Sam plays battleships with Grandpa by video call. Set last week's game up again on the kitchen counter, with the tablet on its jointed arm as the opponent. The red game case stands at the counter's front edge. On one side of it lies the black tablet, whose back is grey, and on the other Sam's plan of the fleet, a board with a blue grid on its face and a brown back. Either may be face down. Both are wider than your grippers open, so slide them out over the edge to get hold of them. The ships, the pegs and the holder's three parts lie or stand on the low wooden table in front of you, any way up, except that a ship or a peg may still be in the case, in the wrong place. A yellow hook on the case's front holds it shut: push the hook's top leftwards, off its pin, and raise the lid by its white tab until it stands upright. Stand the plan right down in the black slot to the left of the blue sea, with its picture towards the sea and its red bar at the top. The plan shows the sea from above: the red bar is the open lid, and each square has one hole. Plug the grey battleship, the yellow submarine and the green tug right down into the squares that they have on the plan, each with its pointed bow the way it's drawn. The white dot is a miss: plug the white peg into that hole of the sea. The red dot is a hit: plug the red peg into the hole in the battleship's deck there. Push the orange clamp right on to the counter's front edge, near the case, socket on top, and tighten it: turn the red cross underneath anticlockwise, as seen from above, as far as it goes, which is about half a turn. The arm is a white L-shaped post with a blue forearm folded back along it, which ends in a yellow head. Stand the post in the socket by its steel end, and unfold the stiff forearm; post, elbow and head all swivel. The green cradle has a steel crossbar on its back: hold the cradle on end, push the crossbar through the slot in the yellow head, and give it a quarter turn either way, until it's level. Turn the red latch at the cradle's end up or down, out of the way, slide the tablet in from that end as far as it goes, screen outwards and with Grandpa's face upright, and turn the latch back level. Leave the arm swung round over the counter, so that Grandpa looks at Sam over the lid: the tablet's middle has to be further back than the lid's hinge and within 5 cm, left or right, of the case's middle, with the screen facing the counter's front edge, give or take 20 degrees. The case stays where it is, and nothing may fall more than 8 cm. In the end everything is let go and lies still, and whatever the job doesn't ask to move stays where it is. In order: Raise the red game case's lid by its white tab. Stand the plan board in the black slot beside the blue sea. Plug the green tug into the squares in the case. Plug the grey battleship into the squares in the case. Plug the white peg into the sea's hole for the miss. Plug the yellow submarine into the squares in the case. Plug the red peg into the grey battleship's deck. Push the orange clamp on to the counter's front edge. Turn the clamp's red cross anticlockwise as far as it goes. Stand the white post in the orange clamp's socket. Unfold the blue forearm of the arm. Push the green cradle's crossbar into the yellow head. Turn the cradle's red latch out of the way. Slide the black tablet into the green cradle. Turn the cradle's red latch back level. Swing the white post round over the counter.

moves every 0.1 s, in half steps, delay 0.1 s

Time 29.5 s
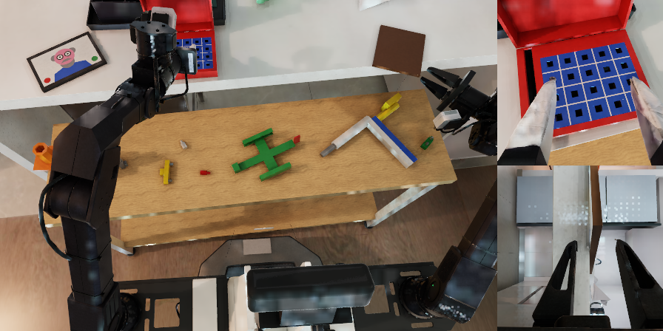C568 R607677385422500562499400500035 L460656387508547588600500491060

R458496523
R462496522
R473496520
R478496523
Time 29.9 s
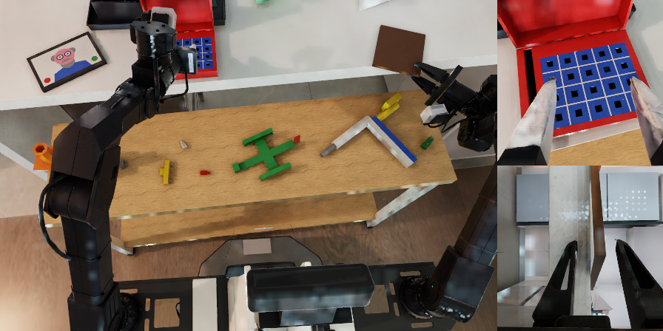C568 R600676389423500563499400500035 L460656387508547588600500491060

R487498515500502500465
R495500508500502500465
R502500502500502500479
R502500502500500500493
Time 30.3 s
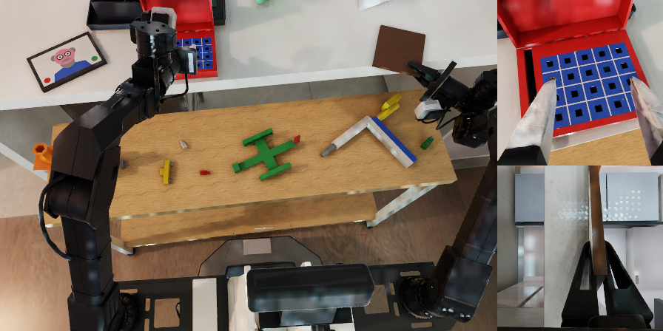C568 R598676391423500564499400500008 L460656387508547588600500491060

R502498502500500500493
R502500500500502500493
R502488500
R502476502
R502456500
R500438500
R500446500
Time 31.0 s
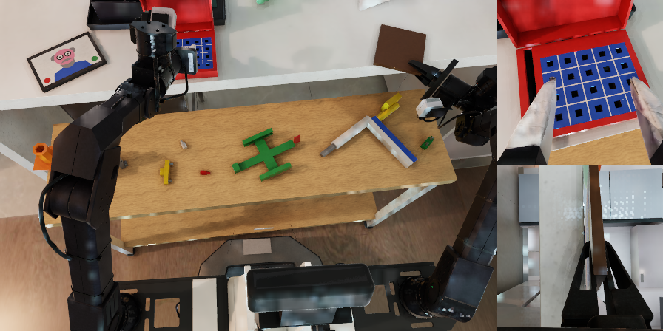C568 R598674391423502564501400503008 L460656387508547588600500491060

R502464500506500498493
R502484500
R500490500
R500490500
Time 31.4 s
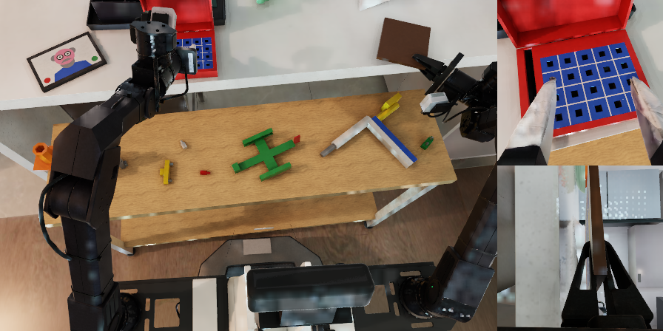C568 R598669391423501564500400502008 L460656387508547588600500491060

R502490500
R502490500
R500492500
R500494500
hold
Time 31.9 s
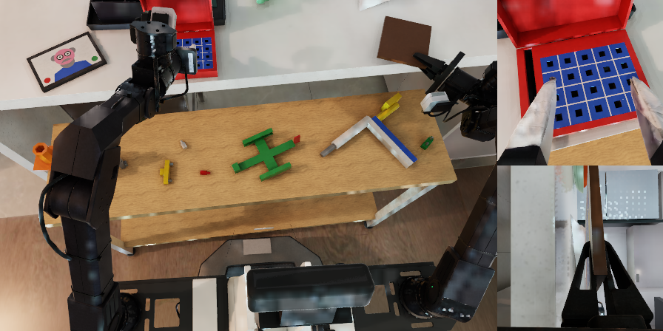C568 R598668391423501564500400501008 L460656387508547588600500491060

hold
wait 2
R467474478488496505493
R435448456473490512493
R408426442467486516493
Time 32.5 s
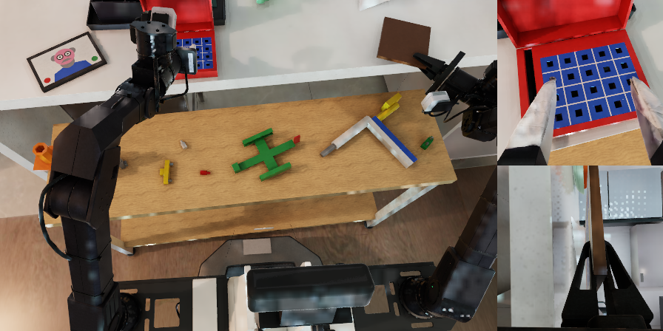C568 R596666389423502563503400507008 L460656387508547588600500491060

R404420439469486516493
R410424438469488516493
R412428438467490514493
R412430438467488514493
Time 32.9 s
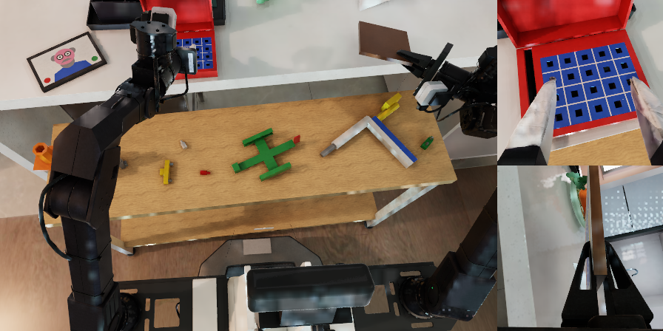C568 R578652378417507556513406531008 L460656387508547588600500491060

R412428438467488516493
R412428438467488516493
R412430438469488514493
R412430436469488514493
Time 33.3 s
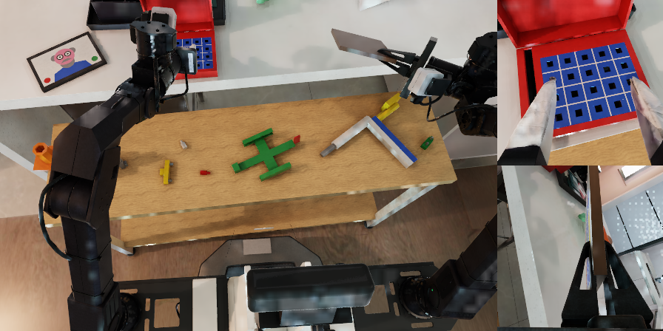C568 R562639367413510547520418554008 L460656387508547588600500491060

R412428438469488516493
R412426438469486516493
R412428438471486514493
R412428440471488514493
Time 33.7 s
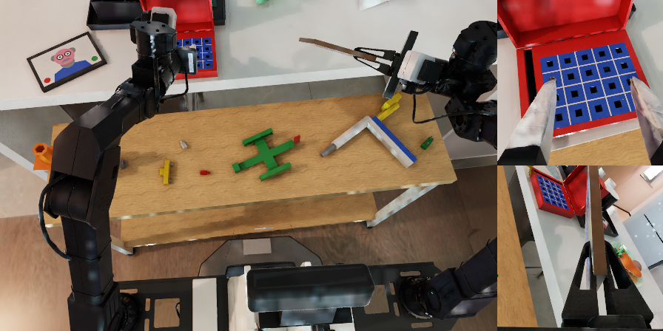C568 R545626356408509538524436573008 L460656387508547588600500491060

R412428438469488516493
R445456460483492509493
R479484483
R500506502
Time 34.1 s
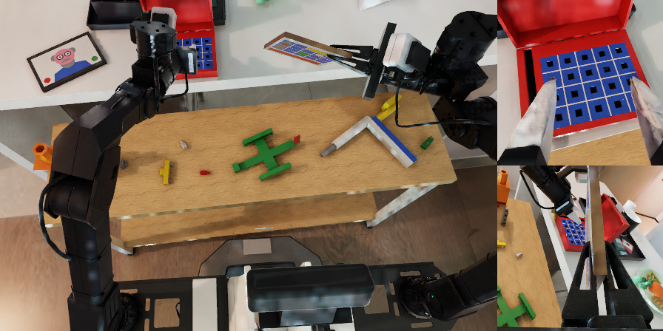C568 R532614346405507530523450584008 L460656387508547588600500491060

R502508504
R502508504
R502508504
R502506502
R502504502
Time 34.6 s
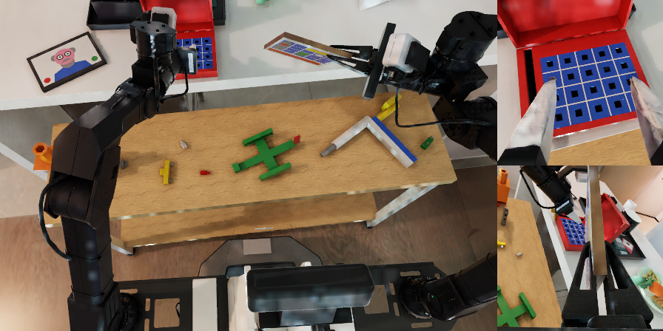C568 R532615347405507531523450584008 L460656387508547588600500491060

hold
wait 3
R490498503487498511493
R478494507476494522493
R469492508476492526493
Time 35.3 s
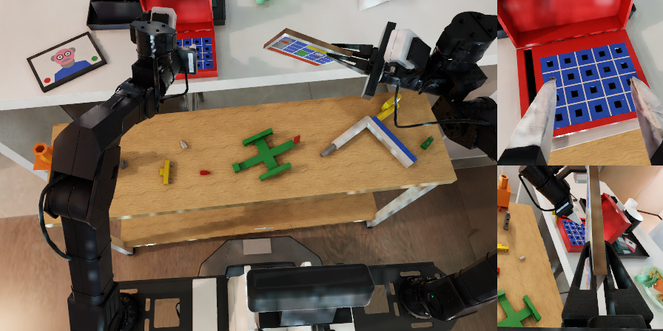C568 R532614348405504531526457586008 L460656387508547588600500491060

R466498506476492526493
R466498506474492526493
R468496506474492526493
R468494506476494526493
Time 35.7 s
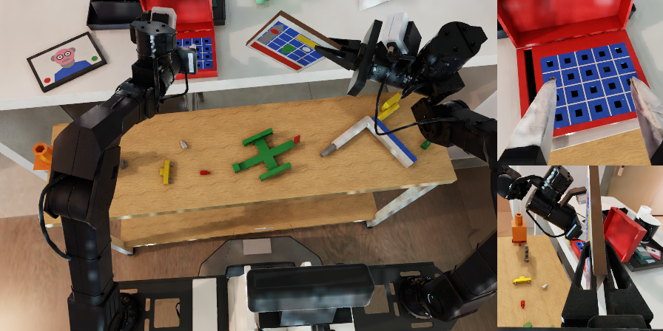C568 R526613350404492527528480594008 L460656387508547588600500491060

R468494506476494526493
R466496506474492526493
R468496506474492526493
R468496506474494526493
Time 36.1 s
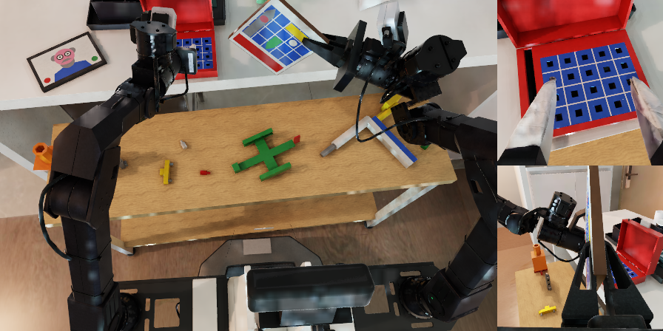C568 R521611351406479527527504596008 L460656387508547588600500491060

R468494506476494526493
R466494506476494526493
R466492506476492526493
R468490504476492526493
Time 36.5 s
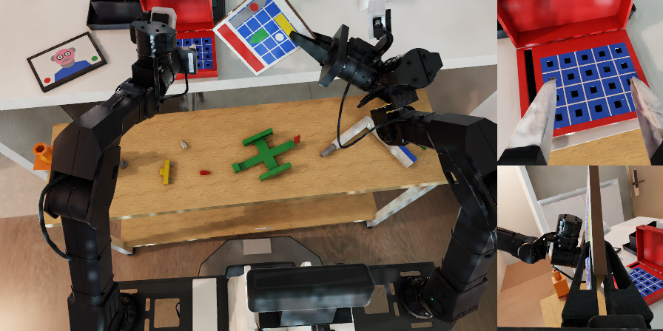C568 R516610354410468529521527594008 L460656387508547588600500491060

R468488504476494528493
R468488504474494528493
R466490502474492528493
R468490504476492526493
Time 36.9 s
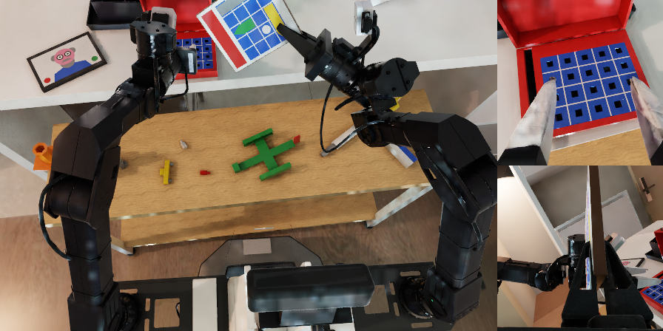C568 R511609356416457534511548587008 L460656387508547588600500491060

R468488504476492526493
R470488502478494525493 L491482477504498498472
R472488498482494523493 L485464455510496499472
R476490498485494521493 L480448443514496499484
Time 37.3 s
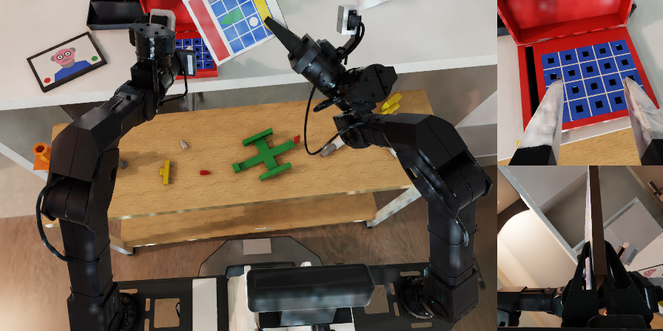C568 R506608358423450540499563577008 L459656385507546588600500492041

R478490499485496519493 L490444439514496499500
R478490501485496519493 L496452434512496499500
R476488498485494519493 L502458434512498499500
R476490500483494519493 L507460432512500499500
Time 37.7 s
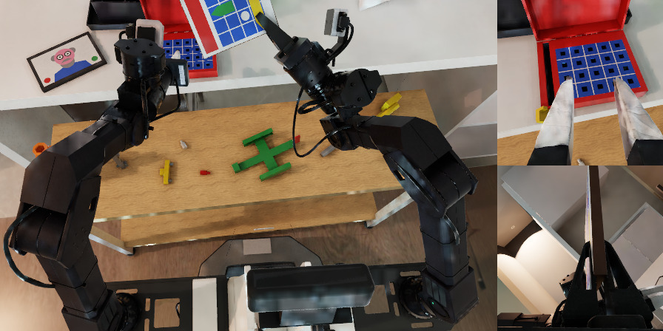C568 R503607359429445545489571569008 L457647373504538592600501495033

R476492500483494519493 L511460431512498497500
R476490498483494519493 L515462431510498497500
R476490498483494519493 L516460433510500495500
R476490498483494521493 L516460433511500493500
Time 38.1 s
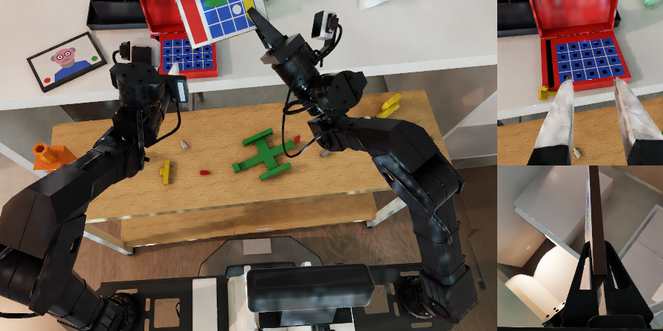C568 R499606361435443551478578559008 L459640360504532595600499497033

R476490498483494519493 L518460433511500493500
R476492500483494519493 L522456435511500489500
R476490500483494519493 L524450439511500483500
R478490499485494519493 L524450441511502483500
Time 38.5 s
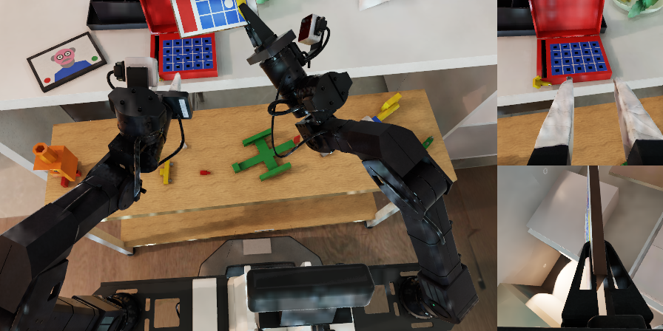C568 R496605362441442557467581548008 L462633348505525597600492497033

R476490498483494521493 L523442453509502479500
R474488500480494523493 L522436463510502475500
R476490498485494519493 L520442475509500479500
R474490498483494519493 L519436489508500476500
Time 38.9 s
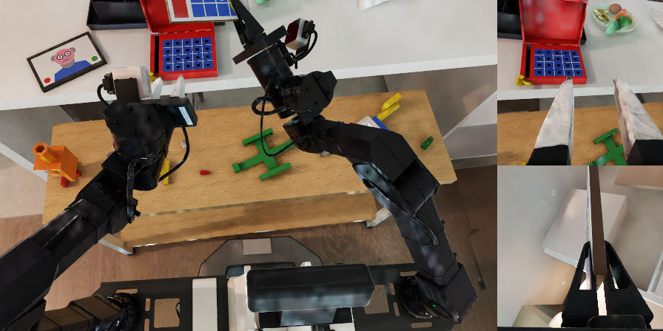C568 R492604364448443563455581537008 L466623340508519598597478496033

R474490502478494523493 L518430499506500472500
R478490497485494517493 L514440503505500478500
R476488494487494517493 L511444513505502478500
R478488501480494523493 L509440523504502474500
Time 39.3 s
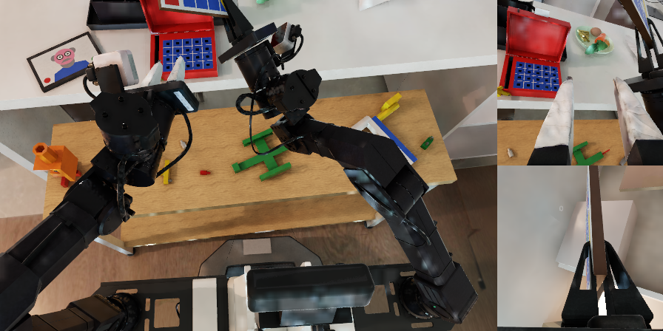C568 R489603365453445569444579525008 L469610339511513599592461495033

R478490499485494519493 L505446522503500478500
R476490496485494517493 L498444526503498478500
R478490499483494519493 L496446532502500476500
R478488499485494519493 L494446534503500478500
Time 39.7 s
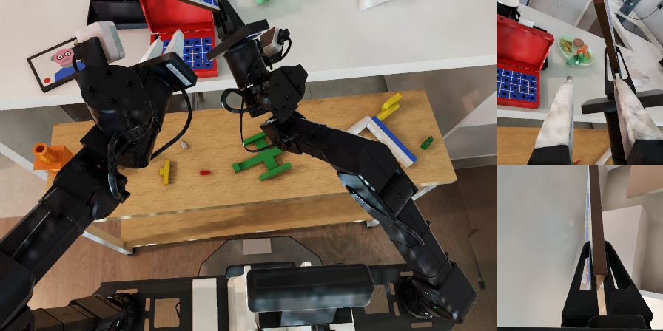C568 R485603366458449575434574514008 L470600343514509599584447493033

R484490495493496512493 L495468522503498488500
R490492493 L495478518501498490500
R494494494 L495478520499500488500
R496494494 L493476522501500490500
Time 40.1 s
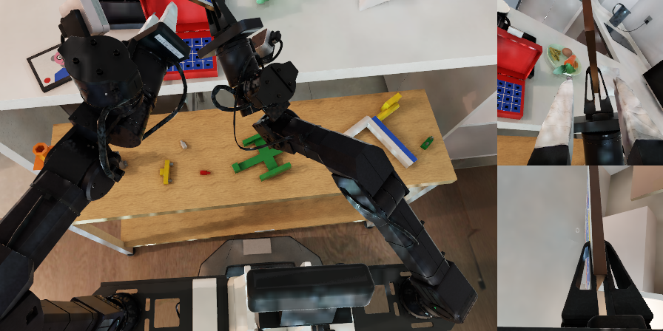C568 R483602367460451577430571509008 L469593347514506599578438492033

R497492492 L493478518503500492500
R497492492 L495484514501500492500
R498492494 L495488514500500494500
R500494496 L495488512500500494500
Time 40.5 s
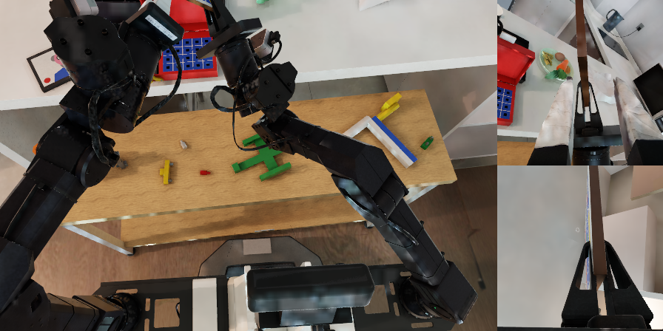C568 R483602366460450577430570509008 L468589350515504599575434491033

R502496498 L495490512
R502496498 L495488512500498494500
L497490510
L498498506
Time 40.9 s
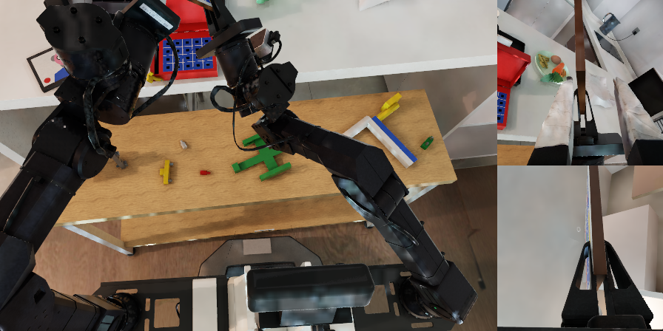C568 R483601366460450577429570509008 L468586351515503599572431491033

L498500504
hold
hold
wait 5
L505510520498502498500
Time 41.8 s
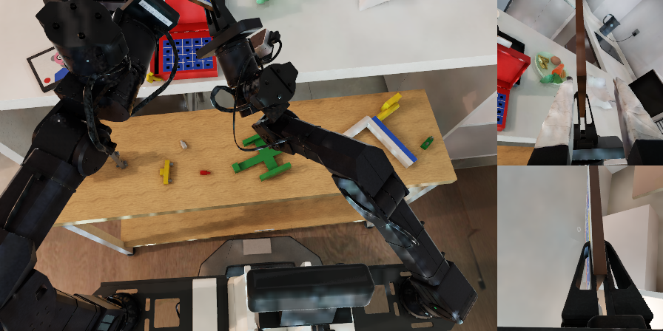C568 R483601366460450577429570509008 L468586352514503599572431492033

L507518539
L507522539
L508518535
L506510530500500498500
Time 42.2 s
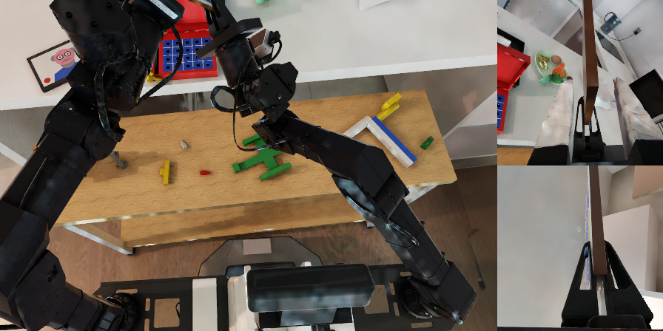C568 R483601366460450577429570509008 L469590358515505599571430493033

L504504526
L505504520
L505502516
L503502516
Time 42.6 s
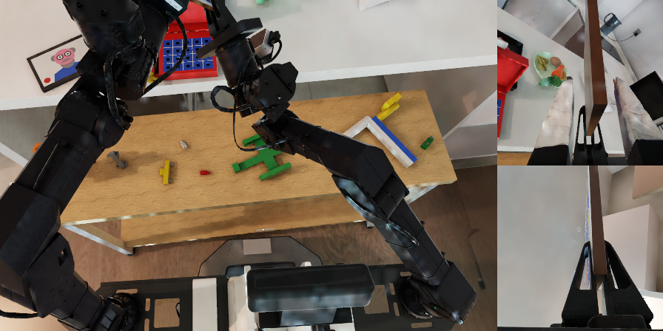C568 R483601366460450577429570509008 L469590362515504599571430492033

L503500516
L503502516
L503502516
L503502512
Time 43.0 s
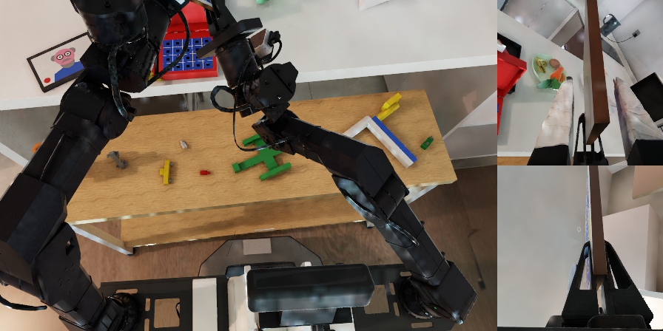C568 R483601366460450577429570509008 L470590365515504599570430492033

L502502506498502500468
L500500500498502500468
L498498500500500500481
L498498500500498500493
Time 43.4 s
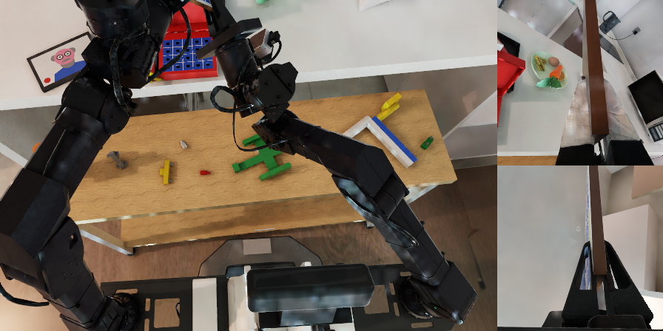C568 R483602366460450577429570509008 L470590366516505599570429492008

L498498500500498500493
L498498500500500500493
hold
hold
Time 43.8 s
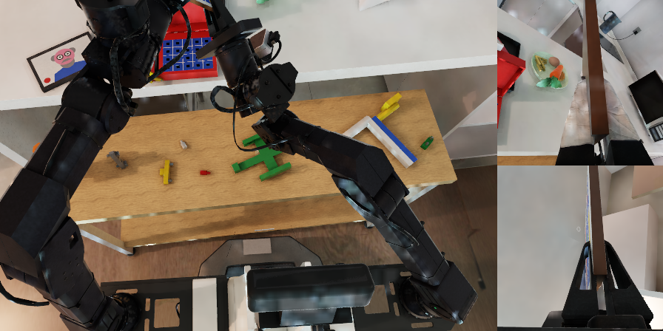C568 R483602366460450577429570509008 L471590366516505599570430492008

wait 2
R500500500500500500517
R500500500500500500517
R498500500500500500513
R498504502 L504498498
R498506502 L504500498
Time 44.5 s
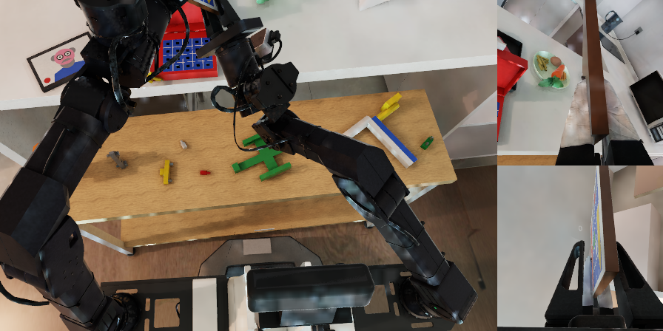C568 R483600366460449576428569509023 L470591366516506599570429493008

R498506502
R498506502
R505514488
R509520479
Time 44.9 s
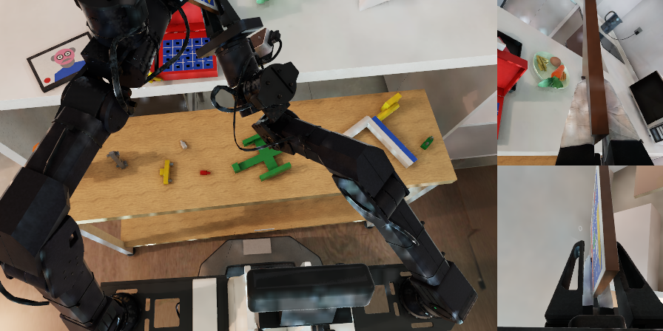C568 R483601365460449577428569509023 L470591367516505599570429493008

R512520473
R505510480 L500496500
R505508484 L500496500
R505510486 L500496500
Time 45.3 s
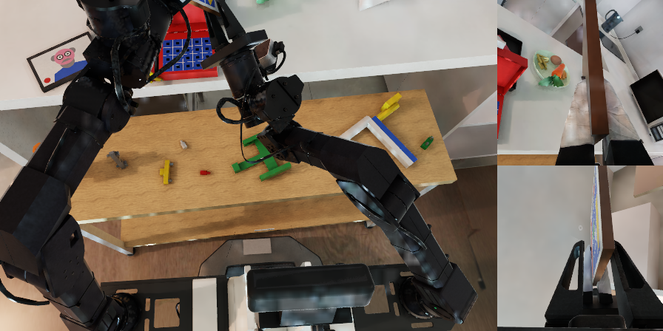C568 R485603362460449577428569509023 L470592367516506599570429493008

R505512486
R505510486
R505512486
R503512486
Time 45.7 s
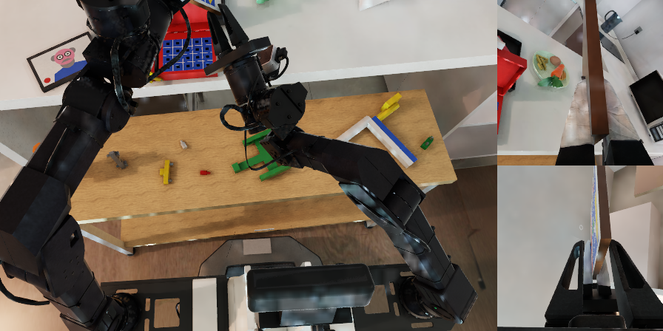C568 R487605360461449576428569509023 L470591367516506599570429493008

R501510488
R501508492
R498506496
R498506498
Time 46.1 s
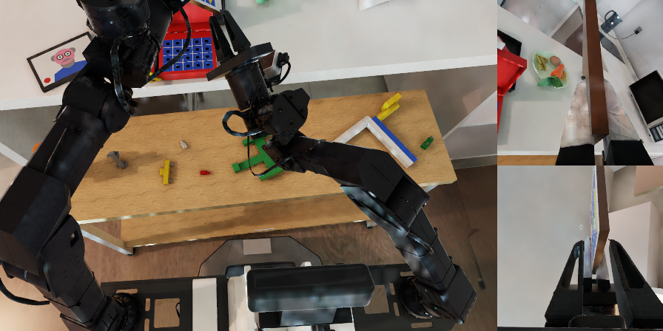C568 R488605358461449576428569509023 L470591367516506599570429493008

R498506500
R498504500
R498506500
R498504500
R498504500
hold
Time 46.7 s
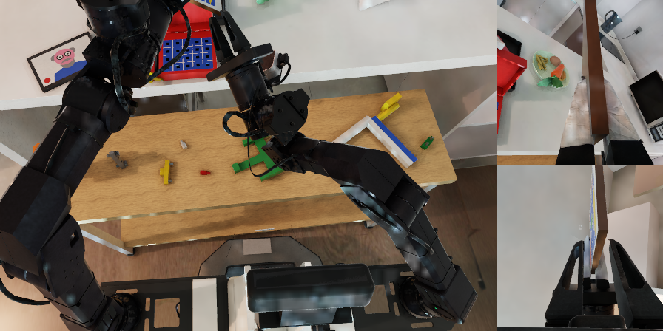C568 R487606358460449577428569509023 L470591367516506599570429493008

hold
R522520501493498489518 L487522509497498510493
R546538501487498481518 L475544518495496520493
R560538500487496477511 L468558524493496522493
R570534505487498479500 L468562526491496521493
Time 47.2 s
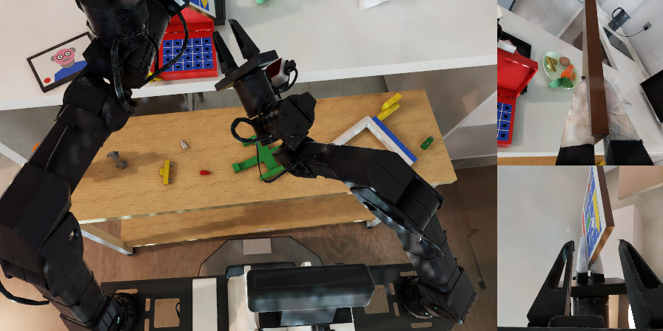C568 R491612357455458578435576504040 L468596369514508599576436495008

R570538505485498479500 L468562528490496523493
R566540504485496477500 L470558526493496522493
R566540504485496477500 L470558526493496522493
R568540503485498477500 L468560526490498523493
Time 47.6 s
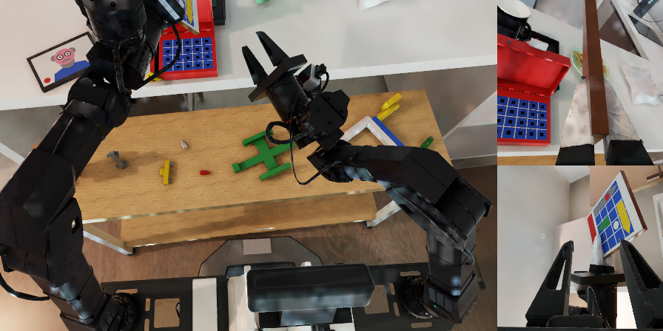C568 R502620357447472580448585495041 L462607373510516598586449500008

R566540502485498479500 L468558526491496521493
R566542502485498477500 L468560526493496522493
R568542505487498477500 L470562526492496524493
R566540504487498477500 L468560524491496521493
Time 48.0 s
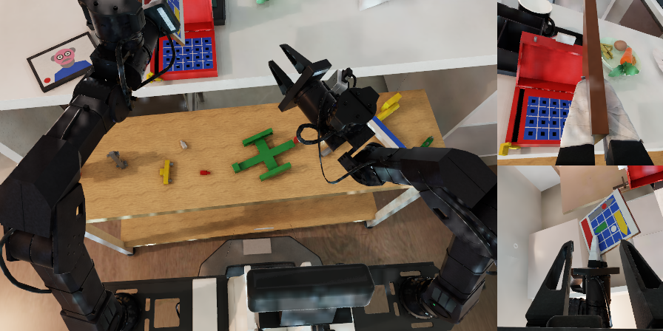C568 R514629358442489581462591485041 L456617378505522598593464503008

R566542504485498477500 L466560526491496521493
R566544502485498477500 L466560526492496524493
R564542502485498479500 L468560526492496524493
R564542502485498479500 L468562524491496521493
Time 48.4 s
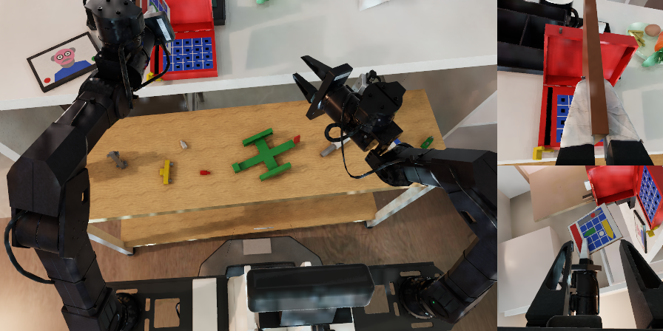C568 R525638358439506579478594476041 L450628383499527596598480507008

R566544502485498477500 L468562526493496522493
R566542502485498479500 L468560524493496522493
R566542502485498479500 L477556516493496516493
R568544503485498477500 L485552511495496510493
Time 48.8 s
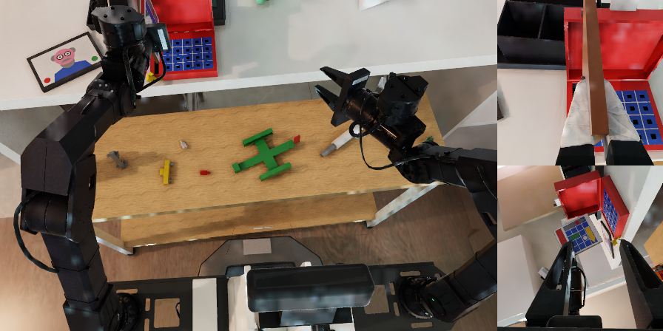C568 R537647358440523576494594467041 L445638387493531595599496509008

R566544502485500479500 L491544507498498506493
R564542502485500479500 L494528504
R564542502485498477500 L494512500
R562540504485498479500
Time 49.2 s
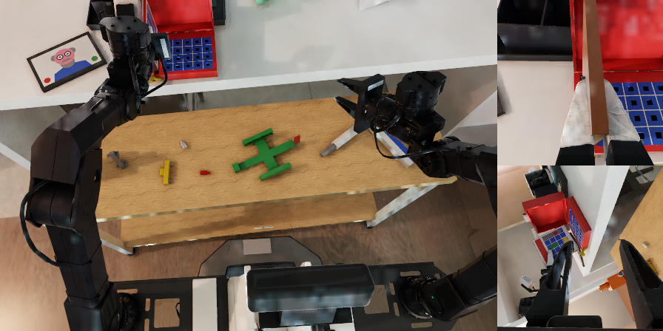C568 R549656358444540572510590458041 L444646388490533594599500510008

R564538506485498481500
R564542504485498479500
R564544504485500479500
R562546504483498479500
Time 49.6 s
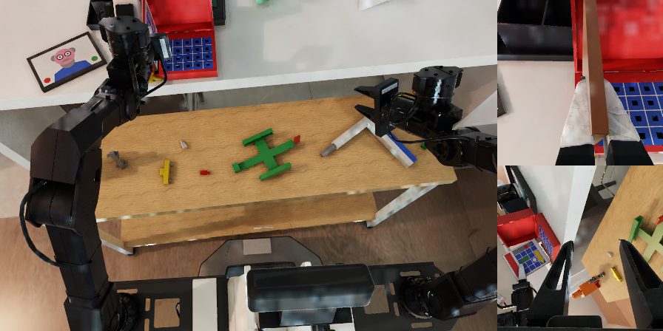C568 R560664358450555567525583451041 L443645388490532594599500511008

R564546504483498479500
R564544504485500481500
R564544504485500479500
R564546504483498479500
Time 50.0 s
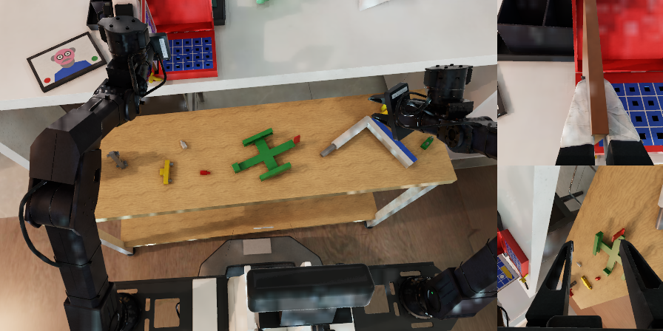C568 R572673358458568559539573444041 L443645388490532594599500511008

R564544504485500479500
R564546504485500479500
R566548502484500477500
R564546502483500479500
